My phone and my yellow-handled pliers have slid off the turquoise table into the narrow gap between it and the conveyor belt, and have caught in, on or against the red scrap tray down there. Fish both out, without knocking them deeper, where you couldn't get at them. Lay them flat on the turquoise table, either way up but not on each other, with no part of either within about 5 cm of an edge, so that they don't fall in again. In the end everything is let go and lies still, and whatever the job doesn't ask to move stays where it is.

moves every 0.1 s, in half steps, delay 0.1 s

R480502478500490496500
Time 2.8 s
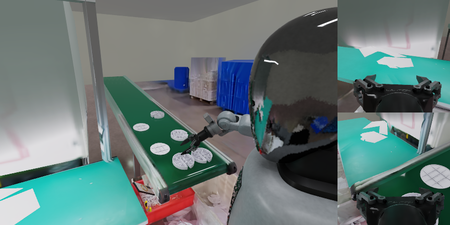C518 R513625455418558501503502600101e650583414 L403622304428524565567500574101e527631204

R458502456502482494500
R446504444502476492500
R450506444502476492500e458456552
R450506446502478492500e452454552
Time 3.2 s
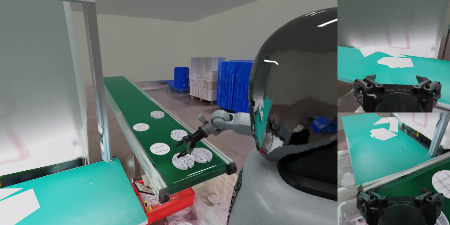C518 R502626443423562488486501599101e643579422 L403622304428524565567500574101e527631204

R450506450502478490500
R470504470502486494500
R468500472502486496500
R460504460502482494500
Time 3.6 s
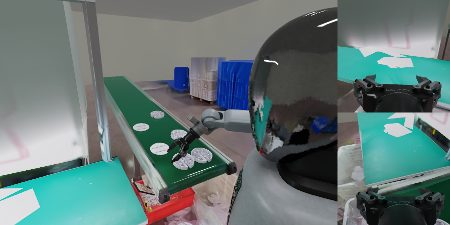C518 R495627436428566480474501597101e634574430 L403622304428524565567500574101e527631204

R448502444502478492500
R470502470502488496500
R470504470504488494500
R462510458506484490500
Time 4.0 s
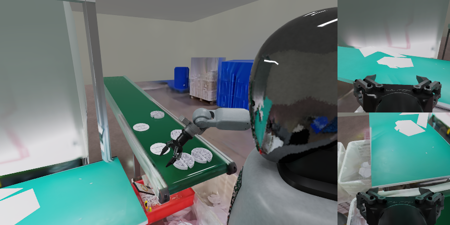C518 R489628430432569475466501594101e624571436 L403622304428524565567500574101e527631204

R450508442508480490500
R456518448514488486500
R462528450522492484500
R476522456520494486500
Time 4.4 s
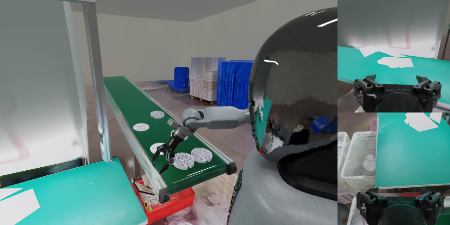C518 R480632418442577474456497590101e610563441 L403622304428524565567500574101e527631204

R482526464526500484500e416368500
R484534462532504482500
R492542460534502480500
R494548458532502478500e364386464
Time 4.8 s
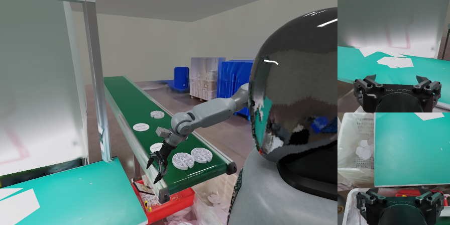C518 R476638411451587492458484589101e589541440 L403622304428524565567500574101e527631204

R496554468532504478500e354402452
R494556478534504480500
R498564490532504480500
R496566496532504480500e352464428
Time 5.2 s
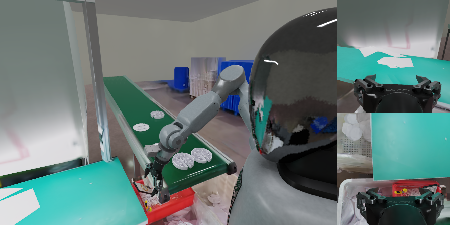C518 R475649407464592515458470586101e562526431 L403622304428524565567500574101e527631204

R496566514530504482500e362470420
R498560526526504486500
R502552530520504488500
R500530514510502494500e444488446
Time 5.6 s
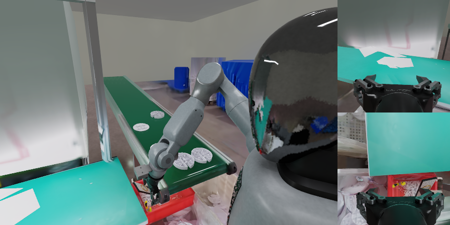C518 R475660410475591532457460581101e539522419 L403622304428524565567500574101e527631204

R500522512508502496500e446478436
R498518520512502494500
R498522520512502494500
R498522514510502496500e460506464
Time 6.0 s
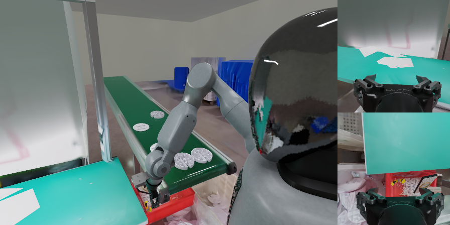C518 R475665412479590538456456579101e530522410 L403622304428524565567500574101e527631204

R500518510506502496500e466502464
R500514510506500496500
R500512510506502498500
R500514508506502498500
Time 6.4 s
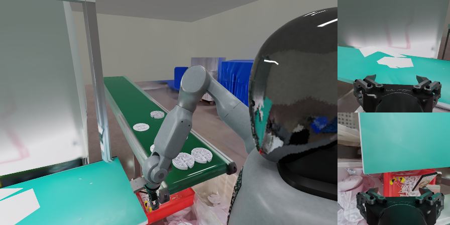C518 R475668414481589542456454577101e524523405 L403622304428524565567500574101e527631204

R498514508506502498500
R500510506
R500504502
hold
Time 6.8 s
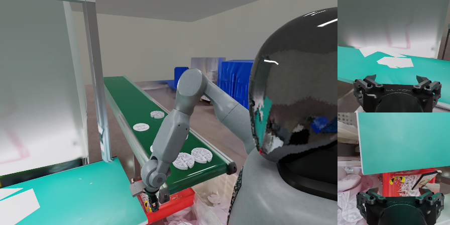C518 R475670414483588544456453576101e521526404 L403622304428524565567500574101e527631204

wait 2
R496524512504494494488
R490548522506488490488
R492560526506488490481
R492554524506490492487
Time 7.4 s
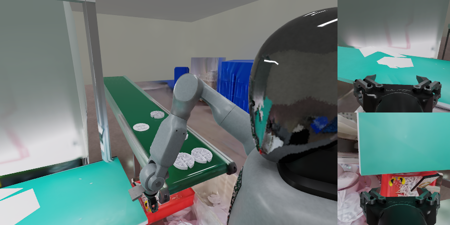C518 R473677418484587546449452571087e517530403 L403622304428524565567500574101e527631204

R496534514504494494492
R496528514
R494526516
R498528516
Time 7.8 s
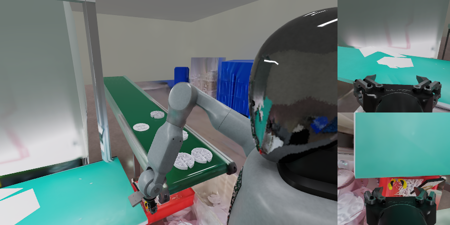C518 R472683421485587548446452569080e514536403 L403622304428524565567500574101e527631204

R498516508
R498512508
R498512508
R500514510
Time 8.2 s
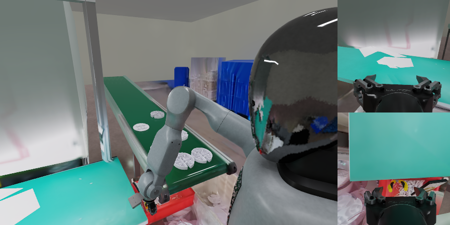C518 R472686423485586548445452569080e513540403 L403622304428524565567500574101e527631204

R500514508
R498514508
R498514508
R500510506
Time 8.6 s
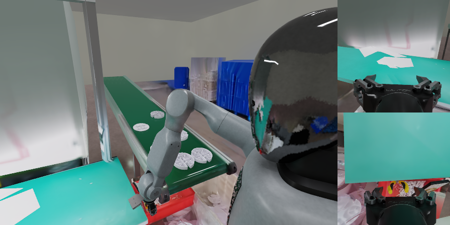C518 R471689424485587548445452569080e512542404 L403622304428524565567500574101e527631204

R500504506500500500460
R500500504500500500460
R496496508502500502464
R494494512502500502467
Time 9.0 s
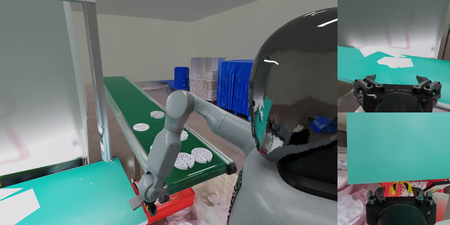C518 R472690423486587546445454570069e512542404 L403622304428524565567500574101e527631204

R494496512502500502467
R494496510502500502467
R494496512
R494494512
R494494512
R494496512
R494496510
R494496510
R494496512
R494496512
R494494512
R494494512
R494496512
R494496510
R494496510
R494496512502500502514
R494494512502500502509
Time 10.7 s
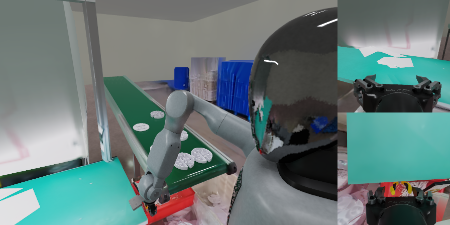C518 R472690423485587547445453569073e512542404 L403622304428524565567500574101e527631204

R494494512502500502507
R498498506
R498498504
R498498504
R498498504
R500496502494502496500
R500492500486504490500
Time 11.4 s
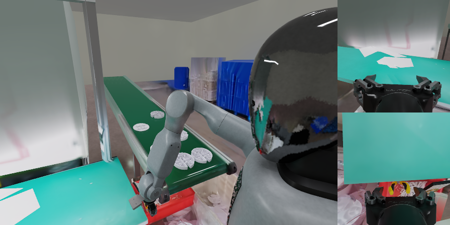C518 R472690424486588546445455570078e513542405 L403622304428524565567500574101e527631204

R498490498484506488500
R496490496484506488500
R496494494490502494460
R496496496496500500460e498492492
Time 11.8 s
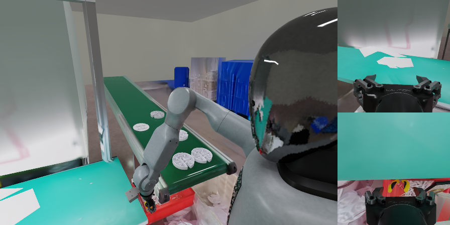C518 R473689423495593536444467576069e514540406 L403622304428524565567500574101e527631204

R496498500500498502464e496494490
R494496504502500502468
R494496504502500500468
R492498504502498500468
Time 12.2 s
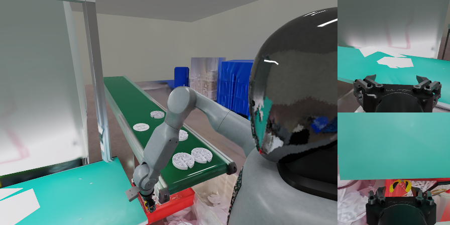C518 R473689423495593536445468577066e514539406 L403622304428524565567500574101e527631204

R492498504
R494498504
R494498504
R494498504
R494498504
R494498504
R494498504
R494498504
R494498504
R494498504
R494498504
R494498504
R494498504
R494498504500500502514
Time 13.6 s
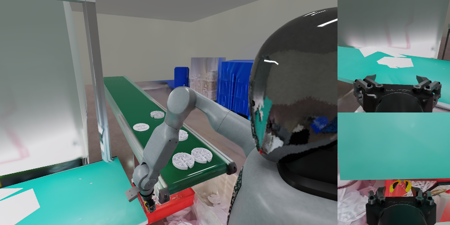C518 R473689423495593536444468576066e514539405 L403622304428524565567500574101e527631204

R494498504500500502507
R494498504500500502505
hold
hold
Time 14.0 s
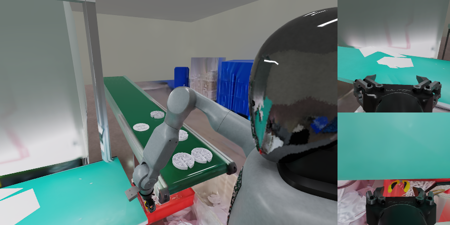C518 R472688424494593536444467576073e514539405 L403622304428524565567500574101e527631204

hold
R498492496
R498486494
R500488494500500500460
R506500492500500498460
R512506488498500496470
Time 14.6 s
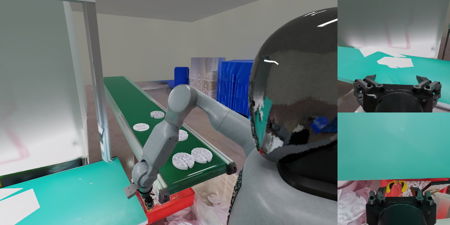C518 R470686425493592537445465576052e515538405 L403622304428524565567500574101e527631204

R512508488498500496482
R510508488498500498481
R510508488498500498481
R508506490
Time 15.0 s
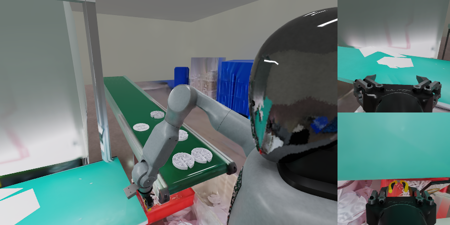C518 R470686425493592538445465576052e515538405 L403622304428524565567500574101e527631204

R508506490
R508506492
R506506492
R506504494
R506504494
R506504496
R506504496
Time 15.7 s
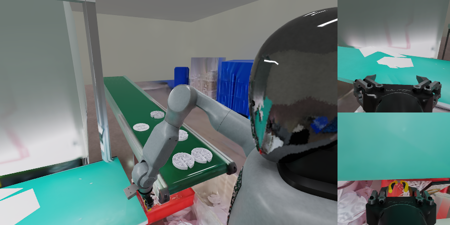C518 R471686423494593537445466576052e515538405 L403622304428524565567500574101e527631204

R504502500
hold
hold
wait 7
R500474502
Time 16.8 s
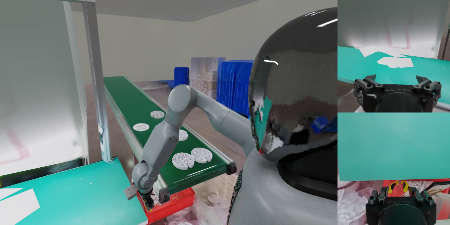C518 R471686423494593537445466576051e515536405 L403622304428524565567500574101e527631204

R498450500
R492418500502500500487
R482400502502500504500
R474386504502500508500e540412468
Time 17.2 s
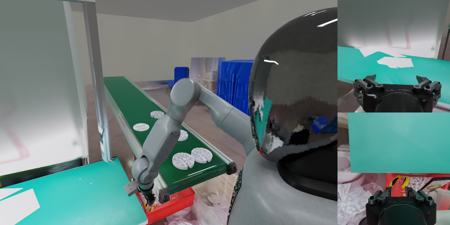C518 R473675420496594535444469577033e517531403 L403622304428524565567500574101e527631204

R500500500500500500500
R500500500500500500500
R508496502
R474464516504500508500
